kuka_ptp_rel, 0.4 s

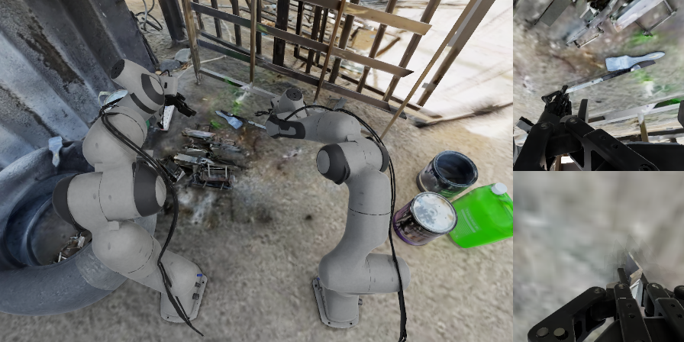R joints 0 51 20 -87 -12 148 -49, 716 -59 23, 14 20 -97, -92 38 -6, 13. L joints -19 4 26 -116 -37 129 79, 633 300 310, 31 -39 -87, 78 62 0, 88. Camera -115 -15 1190, 46 3 -89, 3 -100 -2

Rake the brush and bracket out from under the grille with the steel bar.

R: PTP_REL {A1 -0.21, A2 -0.57, A3 -0.15, A4 -0.78, A5 0.06, A6 0.29, A7 0.84}
R: GRIP(0.0)
